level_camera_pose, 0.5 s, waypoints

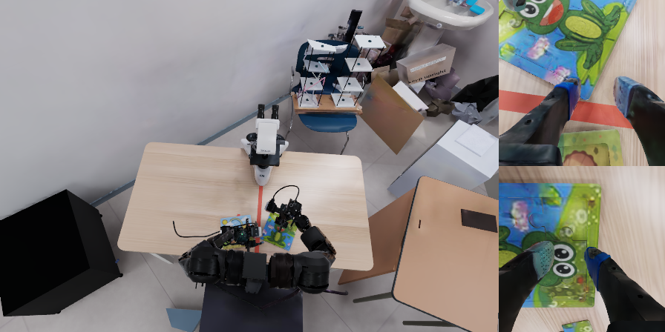R 154 1283 376, -18 98 8, 38 0 92, 31. L 67 1287 281, 79 62 3, 5 -1 -100, 29. Camera 1319, 1 89 46, 100 -1 0
R538821344482598508538500592031 L517822320579562503505499400029

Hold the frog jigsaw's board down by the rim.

R537823344481598508538500592021 L517824320578562503505499400003
